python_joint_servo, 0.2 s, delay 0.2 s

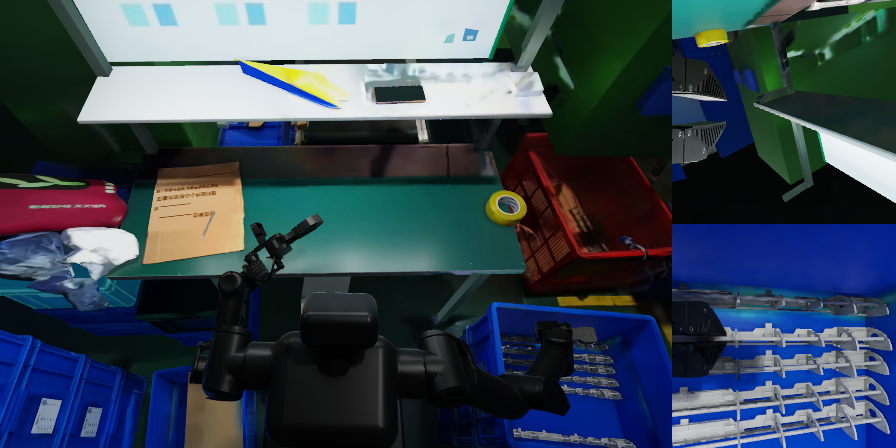R joints 16 -50 -28 -51 -107 27 -49, 166 -784 -219, -3 -33 -94, -100 7 1, 5. L joints -2 22 3 -109 112 49 -8, 465 66 202, 49 -82 31, -35 14 93, 24. Camera -126 -4 1182, 51 1 -86, 2 -100 0
right.servo_j([0.278, -0.878, -0.482, -0.894, -1.875, 0.475, -0.862])
right.gripper.move(0.005)
left.servo_j([-0.037, 0.378, 0.045, -1.904, 1.952, 0.854, -0.146])
left.gripper.move(0.024)

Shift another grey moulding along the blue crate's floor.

right.servo_j([0.453, -0.876, -0.682, -1.119, -1.970, 0.507, -1.022])
right.gripper.move(0.000)
